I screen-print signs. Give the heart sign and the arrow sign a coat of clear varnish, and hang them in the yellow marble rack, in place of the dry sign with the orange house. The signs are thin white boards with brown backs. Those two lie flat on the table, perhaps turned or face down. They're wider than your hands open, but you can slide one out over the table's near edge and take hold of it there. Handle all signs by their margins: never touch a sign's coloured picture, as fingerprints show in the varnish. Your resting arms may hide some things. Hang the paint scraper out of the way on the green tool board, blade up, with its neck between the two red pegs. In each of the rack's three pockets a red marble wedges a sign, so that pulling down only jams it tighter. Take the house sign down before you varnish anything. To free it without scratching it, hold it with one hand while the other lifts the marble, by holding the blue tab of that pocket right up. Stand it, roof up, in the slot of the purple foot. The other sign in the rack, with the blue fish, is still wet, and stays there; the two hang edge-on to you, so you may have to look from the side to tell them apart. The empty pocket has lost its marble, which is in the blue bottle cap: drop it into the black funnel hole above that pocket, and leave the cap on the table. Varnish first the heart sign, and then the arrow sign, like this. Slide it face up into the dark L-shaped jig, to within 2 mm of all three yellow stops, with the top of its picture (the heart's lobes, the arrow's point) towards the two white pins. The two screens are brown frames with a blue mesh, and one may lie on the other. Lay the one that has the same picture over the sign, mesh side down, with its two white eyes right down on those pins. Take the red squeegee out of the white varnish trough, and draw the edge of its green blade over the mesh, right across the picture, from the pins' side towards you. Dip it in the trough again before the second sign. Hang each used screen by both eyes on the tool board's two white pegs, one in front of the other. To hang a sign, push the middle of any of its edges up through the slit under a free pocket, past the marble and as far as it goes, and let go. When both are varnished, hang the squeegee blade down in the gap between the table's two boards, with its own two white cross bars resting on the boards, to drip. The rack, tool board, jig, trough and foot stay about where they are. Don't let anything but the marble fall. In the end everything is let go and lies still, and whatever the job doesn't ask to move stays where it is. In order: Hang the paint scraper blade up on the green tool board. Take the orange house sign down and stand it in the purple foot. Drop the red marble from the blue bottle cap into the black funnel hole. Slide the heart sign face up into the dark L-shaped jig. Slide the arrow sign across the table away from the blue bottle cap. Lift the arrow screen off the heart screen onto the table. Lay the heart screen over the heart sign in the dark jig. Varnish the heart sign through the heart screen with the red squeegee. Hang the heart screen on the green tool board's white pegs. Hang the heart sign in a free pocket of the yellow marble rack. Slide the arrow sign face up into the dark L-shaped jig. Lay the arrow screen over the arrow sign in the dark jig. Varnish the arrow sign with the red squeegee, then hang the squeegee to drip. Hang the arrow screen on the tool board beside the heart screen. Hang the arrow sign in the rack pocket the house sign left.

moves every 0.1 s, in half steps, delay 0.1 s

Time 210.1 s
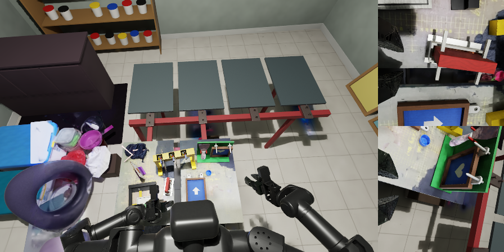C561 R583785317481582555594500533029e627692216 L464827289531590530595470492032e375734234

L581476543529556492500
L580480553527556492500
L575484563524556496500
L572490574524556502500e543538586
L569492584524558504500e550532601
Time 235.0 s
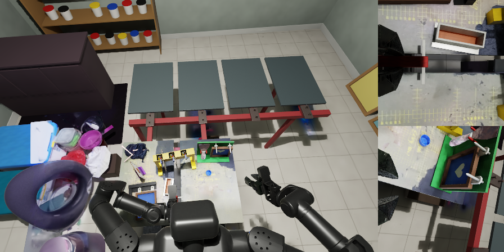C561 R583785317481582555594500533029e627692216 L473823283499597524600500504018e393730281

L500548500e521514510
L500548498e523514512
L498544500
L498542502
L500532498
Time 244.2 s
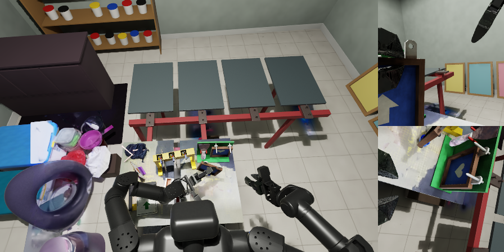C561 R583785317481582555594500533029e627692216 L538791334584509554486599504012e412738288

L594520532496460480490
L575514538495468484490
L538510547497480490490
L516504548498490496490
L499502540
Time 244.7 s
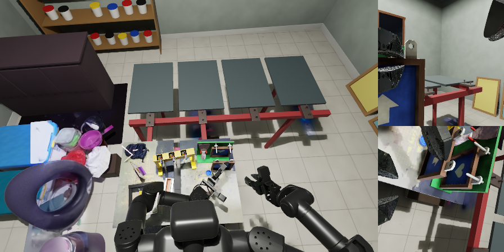C561 R583785317481582555594500533029e627692216 L556794344567500575500600500012e440756281

L500496524
L501496512
L501496506e499504494
L502496502e499506494
hold
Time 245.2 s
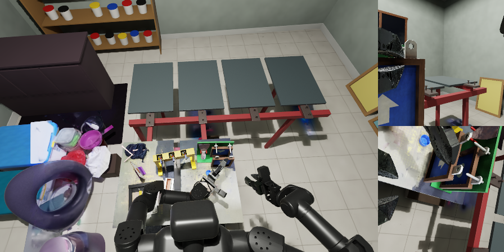C561 R583785317481582555594500533029e627692216 L556794348566500575500600500012e441756281

hold
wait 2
L499500506
L501500512
L501500512
L501498514500502500490
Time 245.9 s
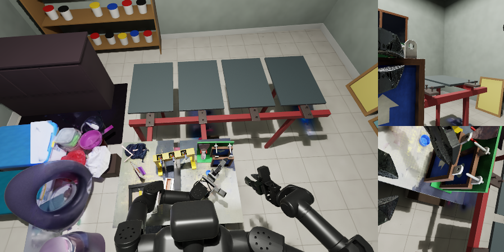C561 R583785317481582555594500533029e627692216 L555795349566500575500600500012e441756281

L503496514
L499496516
L499498516
L501498516e501504494
L503494514e501506494
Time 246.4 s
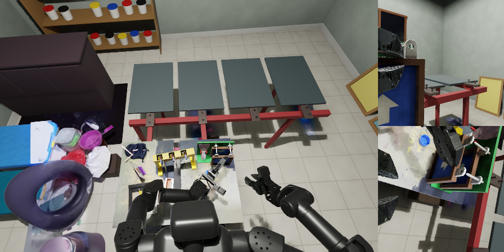C561 R583785317481582555594500533029e627692216 L556795352567500575500600500012e441756282

L499500512
L499502514
L501498512
L501496514
L501498516
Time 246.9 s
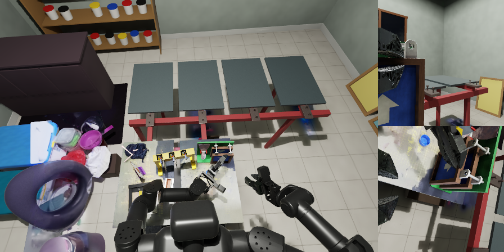C561 R583785317481582555594500533029e627692216 L556794355566500575500600500012e442756281

L501498516
L501498514
L501498514e502504496
L501498514e501504494
L499502512
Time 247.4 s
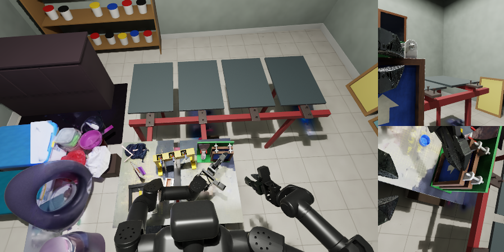C561 R583785317481582555594500533029e627692216 L556794359567500575500600500012e443756282

L501500510
L501498508
hold
hold
hold
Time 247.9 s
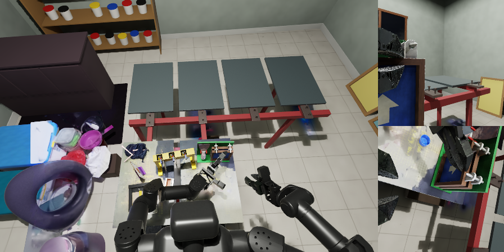C561 R583785317481582555594500533029e627692216 L556794361566500575500600500012e443756282

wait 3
L500500498502502500527
L500500498502502500527
L500500500500500500523
L498502500500500500509
hold
hold
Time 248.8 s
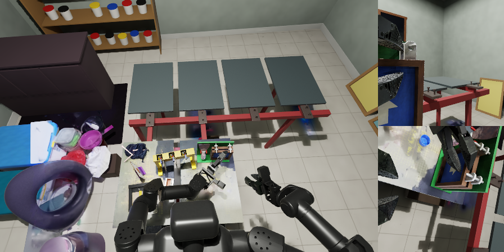C561 R583785317481582555594500533029e627692216 L556794361567499574500600501037e443756282

L498504500
L498504500
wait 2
L499504486
L500506474
L501508460
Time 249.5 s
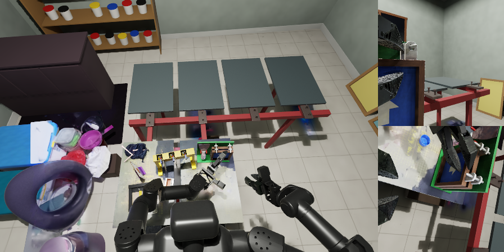C561 R583785317481582555594500533029e627692216 L556794360567499575500600501037e443756281

L502506456
L489510445492498495500
L475514438487496491500
L438528447474488476500
L407534462463482463500
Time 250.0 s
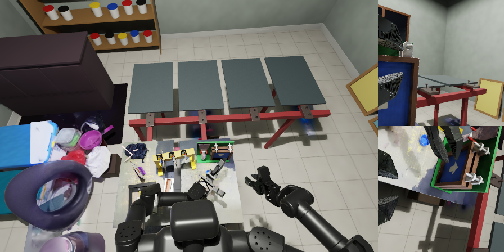C561 R583785317481582555594500533029e627692216 L552796348565500576506600495037e437760276

L388542468457480462500
L388536468455482464500
L390530467457482466500
L388528466459480468500
L389528462460480473500
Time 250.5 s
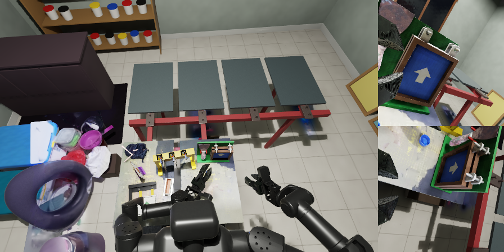C561 R583785317481582555594500533029e627692216 L525805340553512584540584463037e416764260

L387526460460480475500
L389524460462480477500
L389522460462478479500
L389524460462474479500
L391522463461472481500
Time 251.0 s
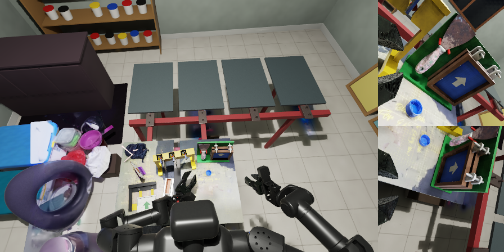C561 R583785317481582555594500533029e627692216 L494813329540534585567552447037e395757244

L391524461459472483500e439450463
L389520462461470483500e440442471
L389520464461468485500
L391524463461466487500
L391522465461464487500
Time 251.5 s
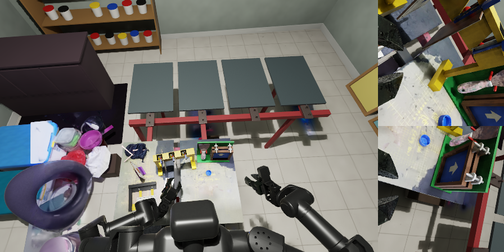C561 R583785317481582555594500533029e627692216 L469819320525558577586524454037e382745236

L391524463459462488500
L389524464458462492500
L391524465460462495500
L391526465462460497500
L389528462462460499500
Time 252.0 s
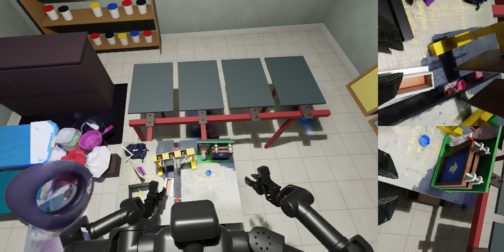C561 R583785317481582555594500533029e627692216 L442827309508583555598502483037e373730234

L395528465466462499500
L398526469470464501500
L430532478478476502500
L459536490490486503500
L486530497496494500500
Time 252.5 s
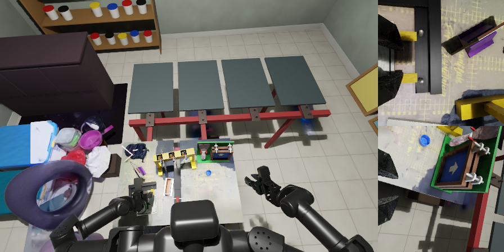C561 R583785317481582555594500533029e627692216 L419835301496595532599501512037e370722235

L498522496e503510506
L502512496
hold
hold
hold
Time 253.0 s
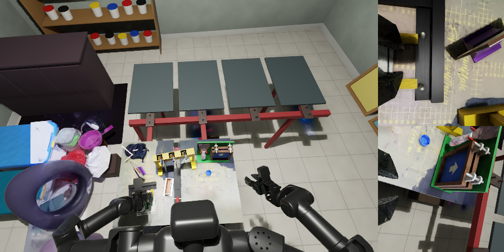C561 R583785317481582555594500533029e627692216 L418838301495595531599501513037e371724235

hold
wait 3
L500502500500500500489
L500506500500500500489
L500508500500500500491
L500506498
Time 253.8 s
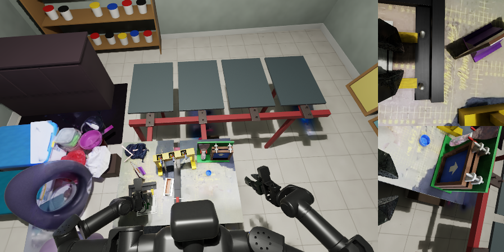C561 R583785317481582555594500533029e627692216 L419839301495595531599501513027e371725235

L500506498
L500506498
L500504498
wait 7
L501502490
L502500482
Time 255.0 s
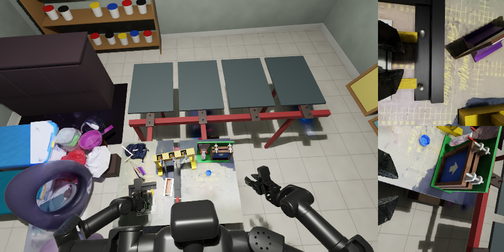C561 R583785317481582555594500533029e627692216 L418840301495595531599501513027e371725235

L505500462
L508500453
L509502443
L509502439
L509502437
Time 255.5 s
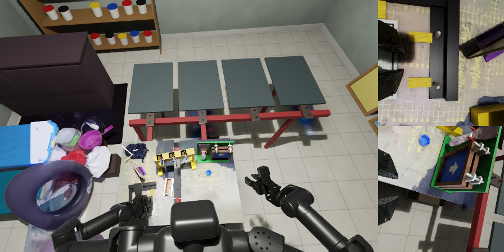C561 R583785317481582555594500533029e627692216 L420839293495595532599500514027e370722233

L509502437
L507502436
L509502437
L509502443
L508502449
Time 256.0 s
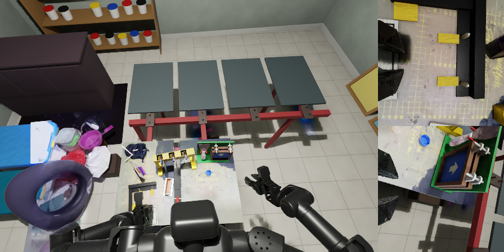C561 R583785317481582555594500533029e627692216 L422839280495595532599500513027e369718231

L503502460
L503502468
L501498486
L500496498
L498486506
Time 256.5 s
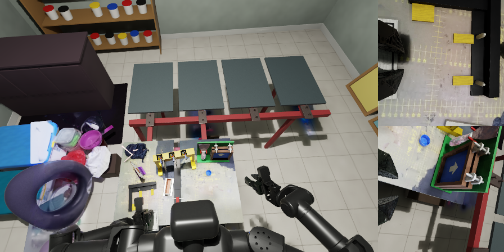C561 R583785317481582555594500533029e627692216 L423840274496595531599500513027e369717230

L497478514
L497484510
L499492506
hold
hold
